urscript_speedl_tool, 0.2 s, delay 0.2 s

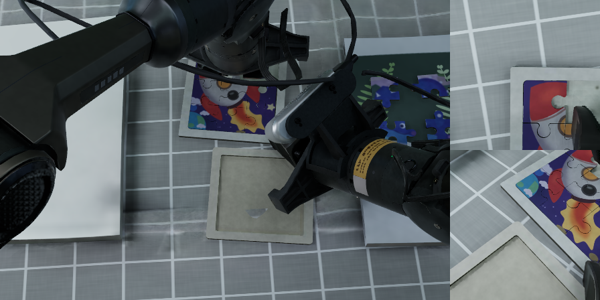R 49 695 343, -55 64 54, 71 1 71, 0. L 3 676 427, 4 96 29, 100 -1 -8, 17. Camera 711, -1 90 43, 100 2 0

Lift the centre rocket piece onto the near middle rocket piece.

speedl(in_tool([0.000, 0.000, 0.000, 0.00, 0.00, 0.00]), a=5) # right
rq_move(255) # right
speedl(in_tool([-0.013, -0.003, 0.027, 0.06, -0.04, 0.01]), a=5) # left
rq_move(219) # left
